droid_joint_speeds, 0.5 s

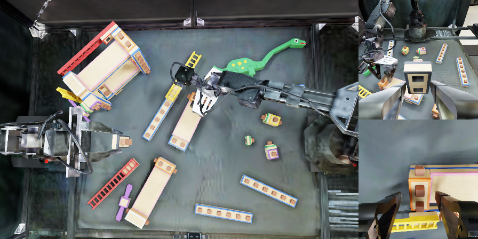R joints -22 20 10 9 44 1, 150 -16 52, 0 29 -96, -89 44 13, 52. L joints 0 -54 51 -1 26 1, 0 183 297, -1 -92 -40, -100 1 -1, 30. Camera -6 5 862, 10 6 -99, 0 -100 -6

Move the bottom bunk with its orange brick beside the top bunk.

[0.00, 0.00, 0.00, -0.01, 0.00, 0.01, 1.00, 0.00, 0.00, 0.00, 0.00, 0.00, 0.00, 1.00]
